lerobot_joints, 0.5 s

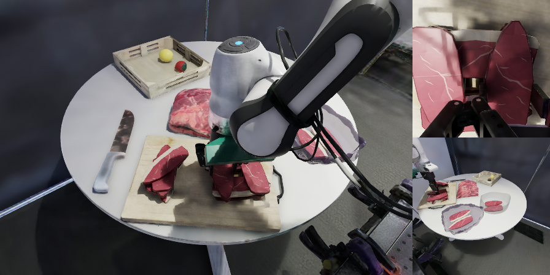R joints 15 30 4 -125 -6 155 58, 522 190 57, 0 0 -100, 53 85 0, 56. Camera 227 501 606, 54 -46 -71, -62 -78 3
{"j1.pos": 15.4, "j2.pos": 29.8, "j3.pos": 4.2, "j4.pos": -125.0, "j5.pos": -5.6, "j6.pos": 155.3, "j7.pos": 57.7, "grip.pos": 63}

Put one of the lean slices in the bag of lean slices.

{"j1.pos": 14.0, "j2.pos": 20.2, "j3.pos": 5.3, "j4.pos": -126.9, "j5.pos": -3.9, "j6.pos": 147.7, "j7.pos": 55.8, "grip.pos": 30}
